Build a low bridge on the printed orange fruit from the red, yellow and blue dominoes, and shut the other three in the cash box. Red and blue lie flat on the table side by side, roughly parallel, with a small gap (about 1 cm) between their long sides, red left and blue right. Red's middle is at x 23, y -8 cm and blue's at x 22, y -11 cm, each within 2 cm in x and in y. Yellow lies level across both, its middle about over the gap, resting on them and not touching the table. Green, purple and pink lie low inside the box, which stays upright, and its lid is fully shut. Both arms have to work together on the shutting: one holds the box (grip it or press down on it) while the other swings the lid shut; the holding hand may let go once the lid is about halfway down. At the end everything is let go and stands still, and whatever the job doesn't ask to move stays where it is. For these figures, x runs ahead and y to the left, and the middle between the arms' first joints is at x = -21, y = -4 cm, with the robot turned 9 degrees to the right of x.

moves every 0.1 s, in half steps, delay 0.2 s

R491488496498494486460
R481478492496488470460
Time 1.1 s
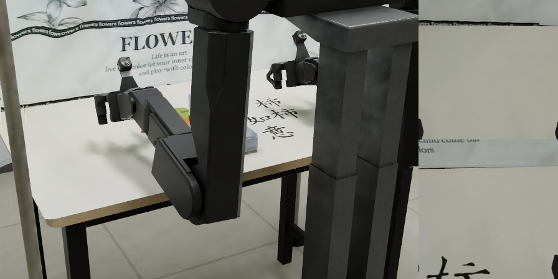C524 R550633649457534583589502545099e615633547 L445633592453535581587502549099e494633482

R472452495504482466460
R470442497506480469475
R472450495502480468491
R474456494502480467500
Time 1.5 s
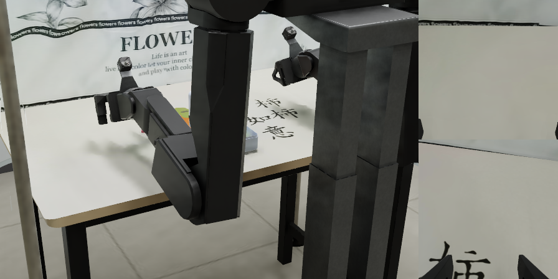C524 R548631647459547578584487552044e616632554 L445633592453535581587502549099e494633482

R472450497505478470500
R474452494503476470500
R475456492501476471500
R473458491499474471500
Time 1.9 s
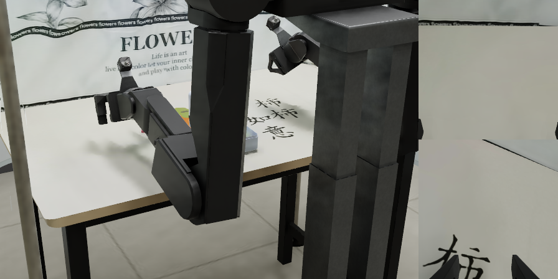C524 R543625645462560571570469564039e617630566 L445633592453535581587502549099e494633482

R474460486499474471500
R474458488501474473500
R475462484500472475500
R477464483497472474500
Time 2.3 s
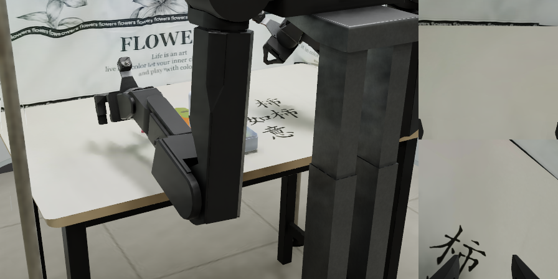C524 R539619643465569563553459574039e616626579 L445633592453535581587502549099e494633482

R478466481497470474500e557380646
R478466481499470473500
R503472489507468463500
R487476472499466471500
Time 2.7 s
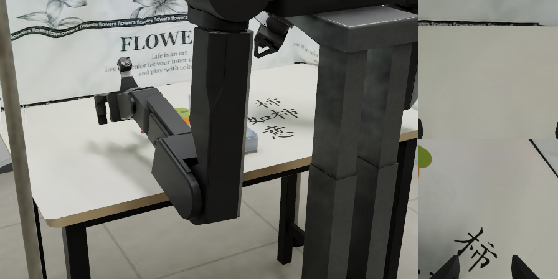C524 R532612637465579550528458587039e618611600 L445633592453535581587502549099e494633482

R478482456495464474500e481374577
R488482462495466474500e477380564
R496476468498468476500
R489482459496468478500
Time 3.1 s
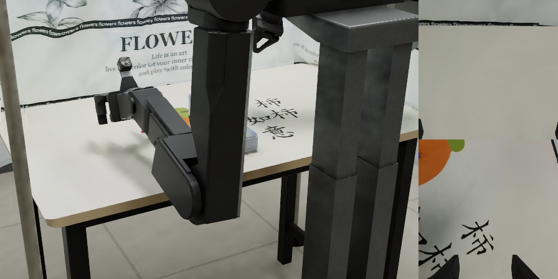C524 R529607630470587539498459591039e621581623 L445633592453535581587502549099e494633482

R486488446492468479500e461422531
R482484441493466481500e456422528
R478482431492462486500
R478488423490460486500
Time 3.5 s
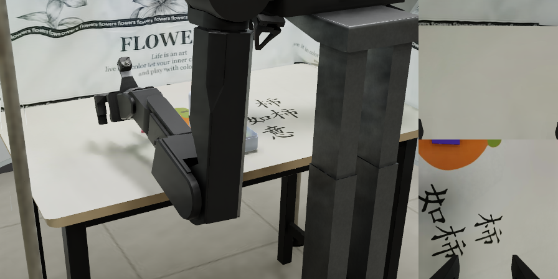C524 R528604622477593529473466590039e616564630 L445633592453535581587502549099e494633482

R482492422488462487500e442450515
R481486426490462486500e438440514
R484484430493462487500
R482490424489462488500
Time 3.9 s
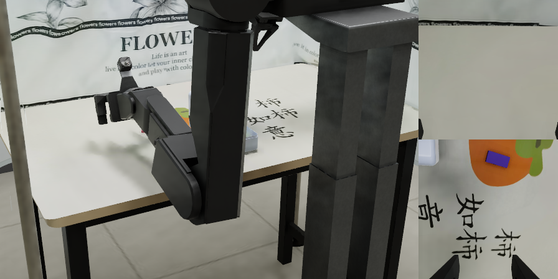C524 R525602608481597515447478582039e606555633 L445633592453535581587502549099e494633482

R484492422487462489500e435454503
R481490428487464491500e432440501
R490490463497478495500
R491498465495482495500
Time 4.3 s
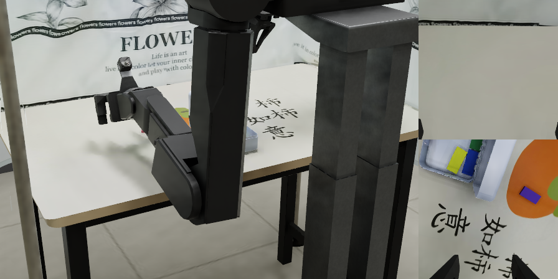C524 R522599593486599500426489567039e595547635 L445633592453535581587502549099e494633482

R495500458492478494500e459456494
R488498454490478494500e449444493
R493494481501486496500
R492500486497492497500
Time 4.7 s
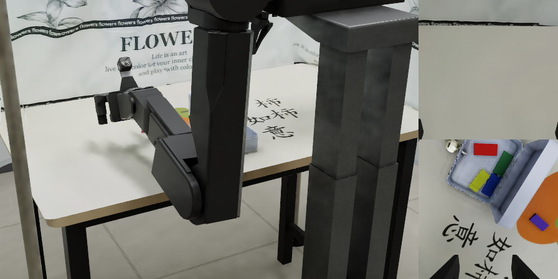C524 R520598584489599492416495554039e588540634 L445633592453535581587502549099e494633482

R495502481495490495500e471458491
R492502477495490495500e466448488
R496496491503490497500
R495500487497492497500
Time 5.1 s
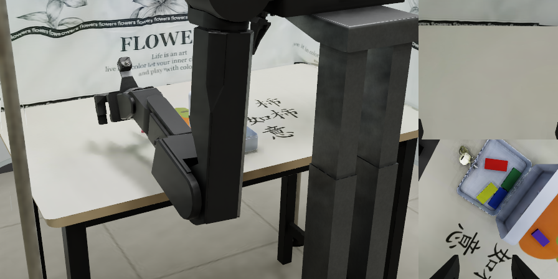C524 R519597579490599488413497549039e584535633 L445633592453535581587502549099e494633482

R498502484495494497500
R494502483495494497500e475476490
R496502486497494497500e479472491
hold
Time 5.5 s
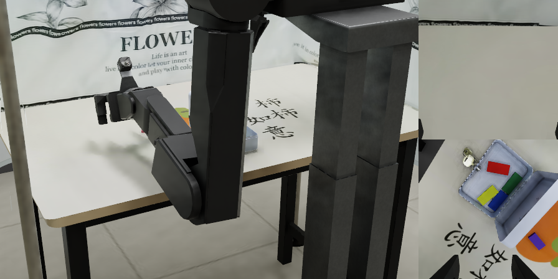C524 R519596577491599486410498543039e580529632 L445633592453535581587502549099e494633482

hold
R498504501
hold
hold
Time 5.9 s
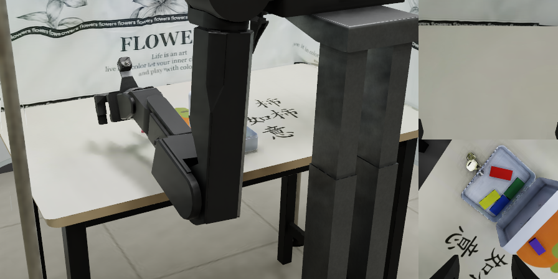C524 R518596576492599486409499541039e578527631 L445633592453535581587502549099e494633482

hold
hold
hold
hold
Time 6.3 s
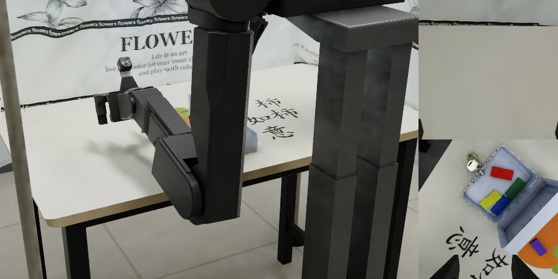C524 R518597576493599486409499541039e578527631 L445633592453535581587502549099e494633482

R496520493502488501500
R493540487503474505500
R489558482506468507500
R492568477503468503500
R491562475502468501500
R489558480505470503500
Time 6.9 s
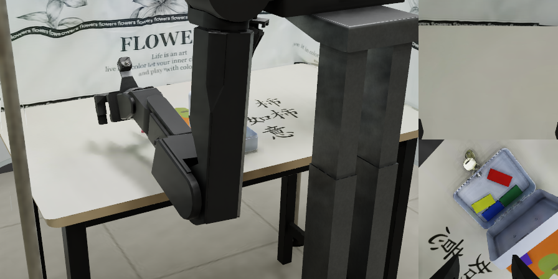C524 R517604574491599489403494522039e572532631 L445633592453535581587502549099e494633482

R490558484505470505500
R491558482503470503500
R489558482505468503500
R485558483505466503500
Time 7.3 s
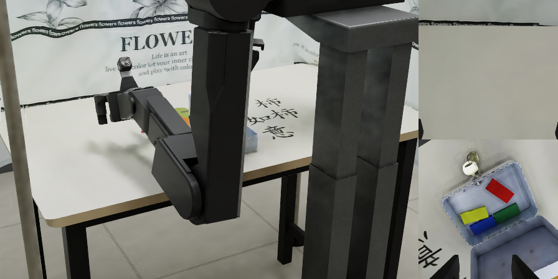C524 R514615571491599492400491498039e565541629 L445633592453535581587502549099e494633482

R485556483505466503500
R486550487505468503500
R491530490502482501500
R488524493501484502500
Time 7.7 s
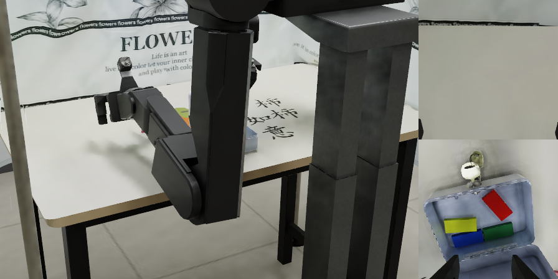C524 R512625569490599495405489471039e558550626 L445633592453535581587502549099e494633482

R486526495503478503500e493544489
R484526488501482504500
R488516485497490503500
R488510493499492502500
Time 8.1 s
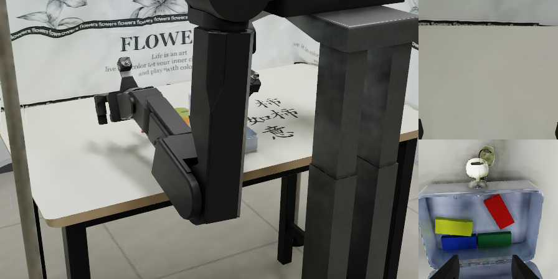C524 R511631569491600497411491456039e556556624 L445633592453535581587502549099e494633482

R485512500502488506500e488500495
R487514491499490504500e486496493
R497514497504486501500
R494512502505486503500
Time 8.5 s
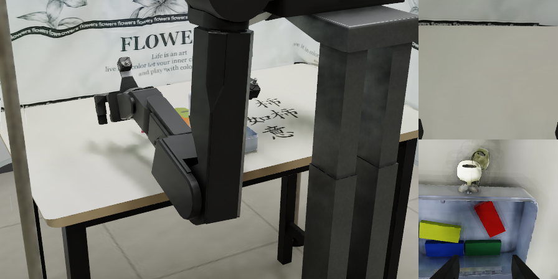C524 R508633568490599495414489450039e554559623 L445633592453535581587502549099e494633482

R495512497502488501500
R498506492501494502500e486486495
R499504490e489486497
R504500501
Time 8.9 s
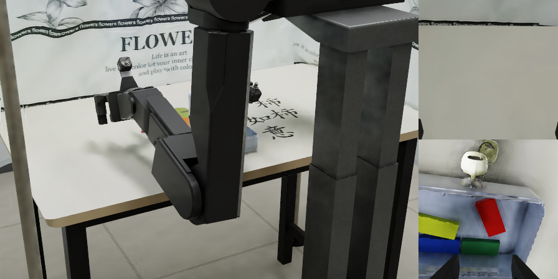C524 R507635569490599498419491442039e552559622 L445633592453535581587502549099e494633482

hold
hold
hold
R497514497502490501500
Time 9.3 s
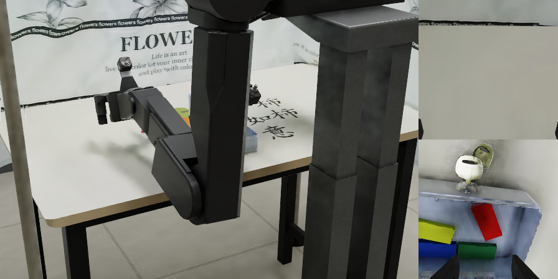C524 R507636568489599497419490442039e551557621 L445633592453535581587502549099e494633482

R495528495504482501500
R493532489504476501500
R493532487504472501500e463484479
R501518489504482499500e471480485
R501510504508490500500
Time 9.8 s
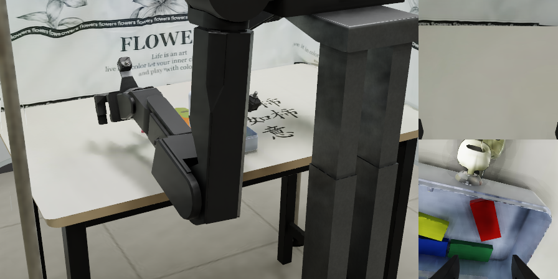C524 R505641568488599499428491432039e548557620 L445633592453535581587502549099e494633482

R497512503502494501500
R499518502502494501500
R498516501502494499500
R498516501502494499500
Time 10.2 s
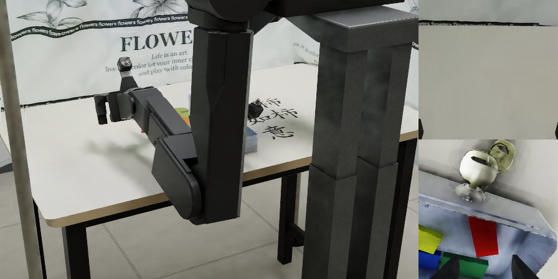C524 R505644568488599501433493426039e544556617 L445633592453535581587502549099e494633482

R495516503502494501500e501518498
R495512505e507522502
R501508496
R498504494
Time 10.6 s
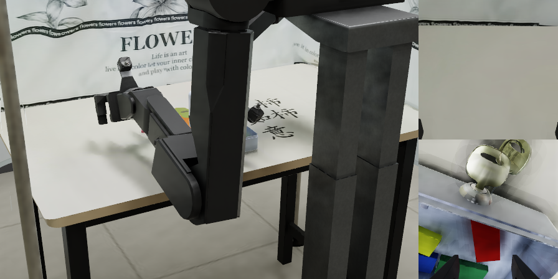C524 R504646568488599502438494422039e543556616 L445633592453535581587502549099e494633482

hold
hold
R496506501
R496514501
R495514503
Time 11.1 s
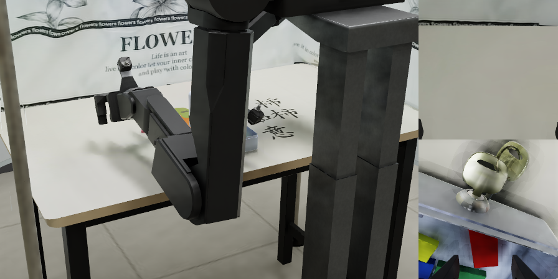C524 R505647568488599502438494422039e543557616 L445633592453535581587502549099e494633482

R499516504
R503520503e508528500
R507516502e511526501
R505510495
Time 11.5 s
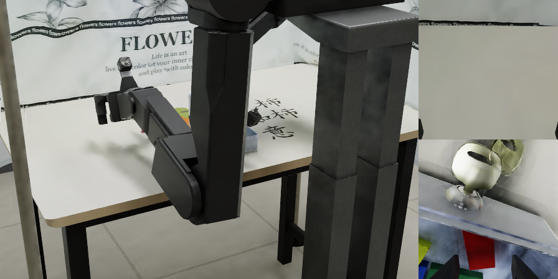C524 R503649568487599501437493423039e543559616 L445633592453535581587502549099e494633482

R502502506
R502502506
R502502508
R502502508
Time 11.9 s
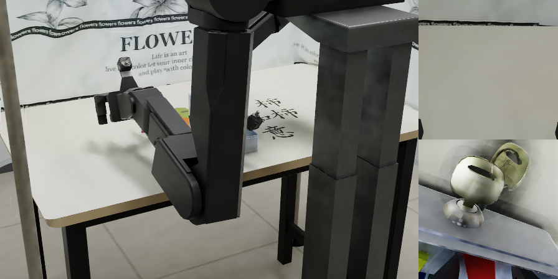C524 R504650567488599501438493422039e543562616 L445633592453535581587502549099e494633482

R502502508
R502502506
R501502504
hold
hold
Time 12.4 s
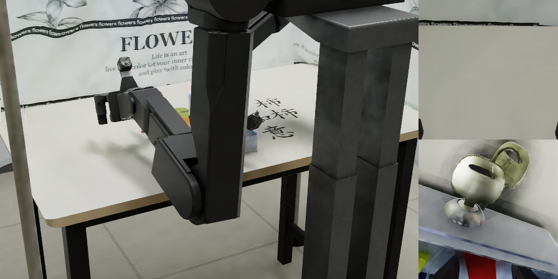C524 R504650567488599501437493423039e544562616 L445633592453535581587502549099e494633482

R501502502500502500495
R501502502500502500495
R500502500500502500491
R499500498500500500491
R499500496500500500491
R501500496500500500491
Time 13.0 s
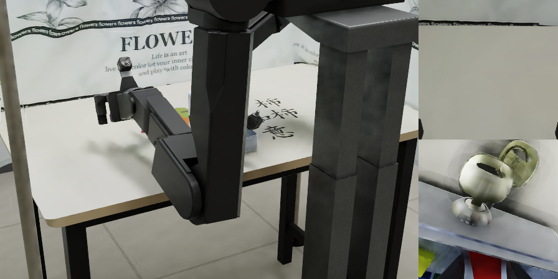C524 R504650568488599502436494423029e544562616 L445633592453535581587502549099e494633482

R500500494500500500493
R498500494
R500500494
R500500494
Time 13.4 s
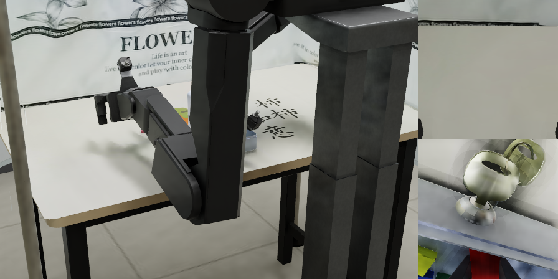C524 R504650569488599502436494423020e545562616 L445633592453535581587502549099e494633482

R500488494
R500478494
R500442492498504501500
R500410494496512499500
R492386494495514503500
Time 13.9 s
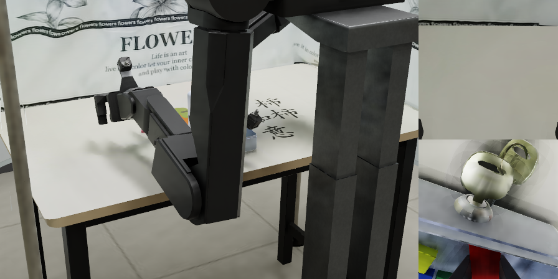C524 R505648568489599502434495425020e545562617 L445633592453535581587502549099e494633482

R493378504497518505500e511430520
R488378511498520507500e503376518
R488376549509518504500
R492408550504518501500
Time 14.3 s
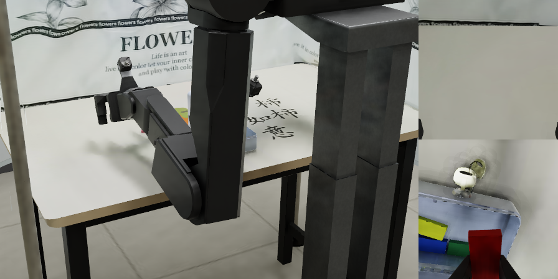C524 R506628565492600497424492435019e549556620 L445633592453535581587502549099e494633482

R490438556505516503500e525408508
R493462551500514500500e525436508
R493474562506512498500
R486492574506514500500
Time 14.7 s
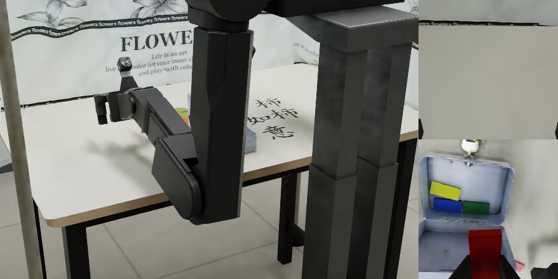C524 R504612572492600497417491444019e551536622 L445633592453535581587502549099e494633482

R481498579504514499500
R481496561498514501500e518478506
R479502555499512502500e508468500
R486504572510506497500
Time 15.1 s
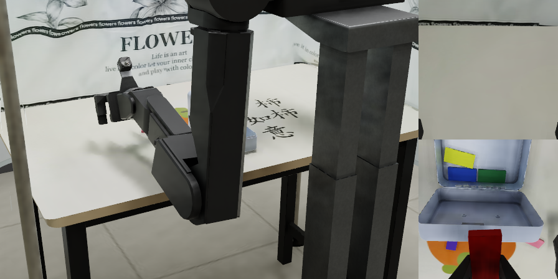C524 R503610584493600500414494450019e556533624 L445633592453535581587502549099e494633482

R486504564504510499500
R488506551504510499500e498472494
R496506538504506499500e493464489
R498498540508502498500
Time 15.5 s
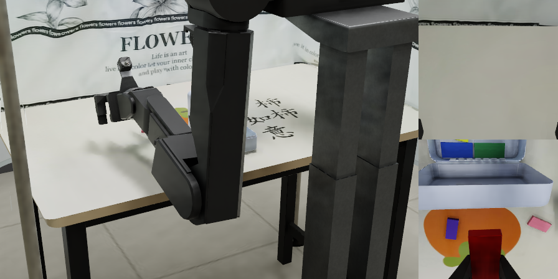C524 R498613593492600497410492457019e557530625 L445633592453535581587502549099e494633482

R490494532506502500500
R492500525
R492500525e489478490
R493500520e489476488
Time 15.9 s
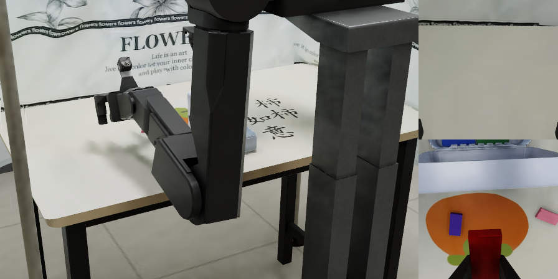C524 R497614599493600498409493459019e557528624 L445633592453535581587502549099e494633482

R494496526508502498500
R491494519
R491496513
R492494508506498500500
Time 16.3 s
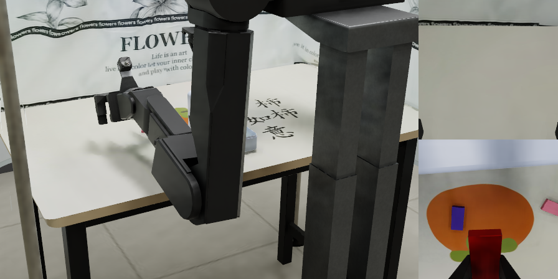C524 R497615603493600497408493462019e556526624 L445633592453535581587502549099e494633482

R494494502504496501500
R495492497
R496492501506496498500
R498494501506496498500
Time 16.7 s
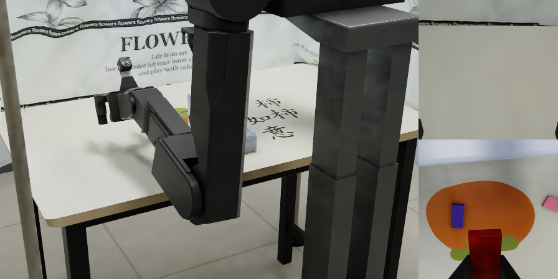C524 R496616604493600497408493462019e556526623 L445633592453535581587502549099e494633482

R495494497
R498496499
hold
hold
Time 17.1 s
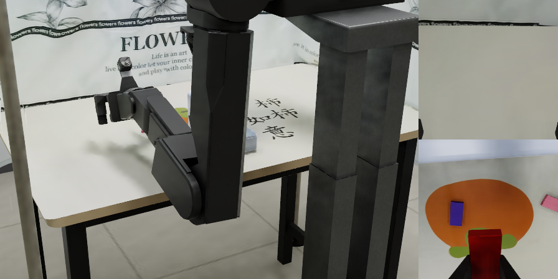C524 R496615604493600499408493461019e555525623 L445633592453535581587502549099e494633482

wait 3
R496516516499502498495
R491534529498502499505
R490546534497506497500
R495550530497506495500
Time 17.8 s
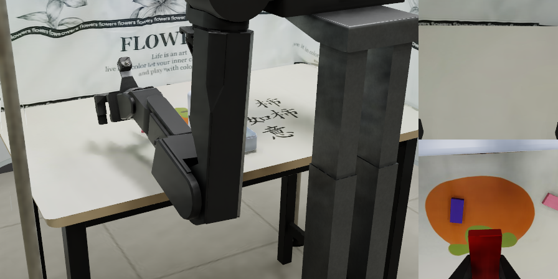C524 R495616606493600500409494459019e554525622 L445633592453535581587502549099e494633482

R492558533494506493500
R488560542494508493500
R490550542498508494500e485548500
R495548530498508494500e490552501
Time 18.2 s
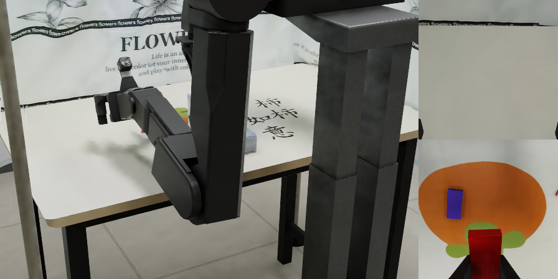C524 R493623611496600498408495461019e551528621 L445633592453535581587502549099e494633482

R491550513491508496500
R494560508493506496500
R500566500497508495500
R509568494495508495500e498570501
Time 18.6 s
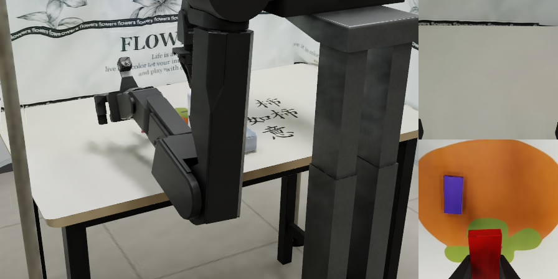C524 R491632619500600497407499464019e547537620 L445633592453535581587502549099e494633482

R508556492495504495500e502564501
R502534485492506500500
R501524496496506501500
R498522494496506499500
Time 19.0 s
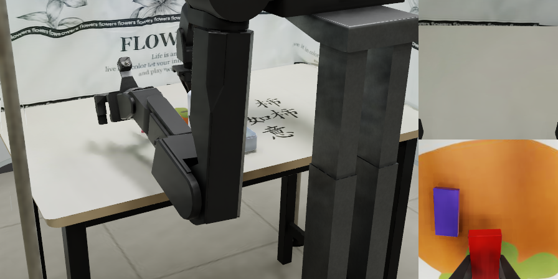C524 R492643618503600496406502465019e545546619 L445633592453535581587502549099e494633482

R502528491496504499500
R502528485e504536501
R503526489496502499500e507536502
R504526482489506499500
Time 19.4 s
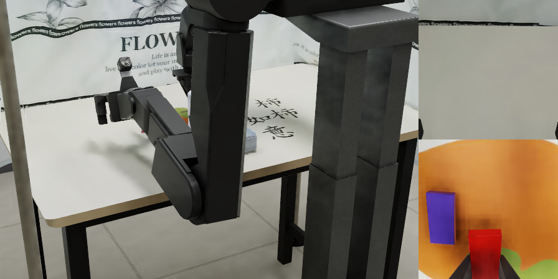C524 R492646619504600497406502466019e545549619 L445633592453535581587502549099e494633482

R505522495496506499500
R501518496
R499514490
R499512490
